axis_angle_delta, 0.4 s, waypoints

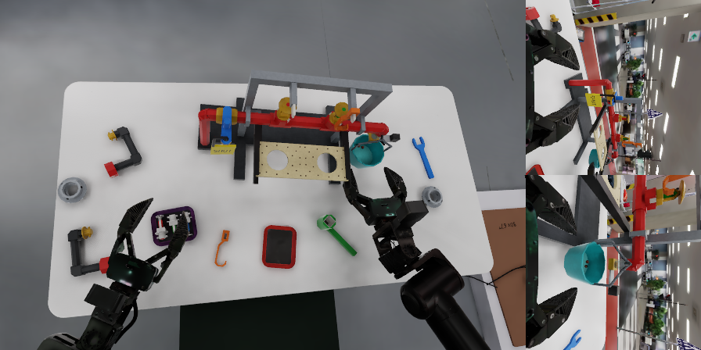R 523 -230 83, 96 2 -28, 2 -100 0, 93. L 419 268 180, 90 -43 -10, -44 -90 -1, 65. Camera 306 191 850, 24 -17 -95, -7 -98 16

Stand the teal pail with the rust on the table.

right position: 4.5 -0.6 -1.3; rotation: 0.02 -0.11 -0.99 6.3; gripper: 9.4
left rotation: 0.85 -0.18 -0.50 0.1; gripper: 6.5
